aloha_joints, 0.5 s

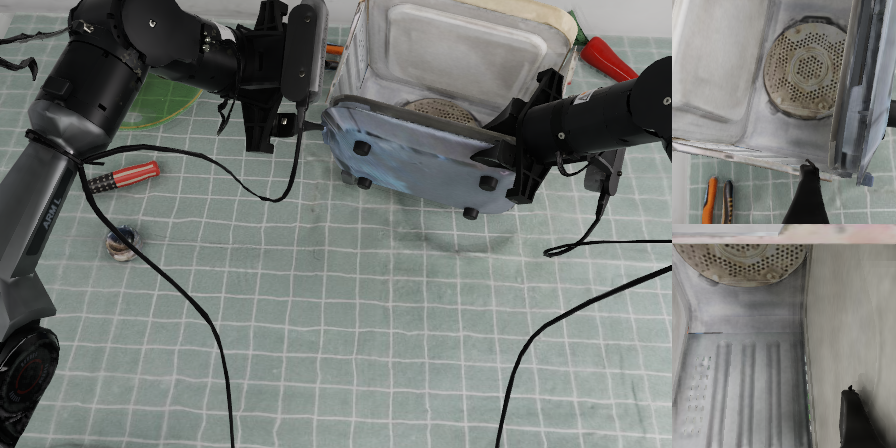R joints 8 98 -91 30 62 102, 403 -129 231, 35 51 -78, -93 25 -26, 23. L joints -15 103 -109 -29 66 89, 417 64 291, 37 -58 -72, -87 6 -50, 59. Camera 4 18 759, 48 3 -87, 6 -100 0
[-0.269, 1.793, -1.908, -0.507, 1.159, 1.559, 0.59, 0.141, 1.706, -1.588, 0.530, 1.076, 1.774, 0.23]

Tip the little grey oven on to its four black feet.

[-0.269, 1.793, -1.908, -0.507, 1.159, 1.559, 0.60, 0.144, 1.706, -1.595, 0.514, 1.079, 1.743, 0.01]
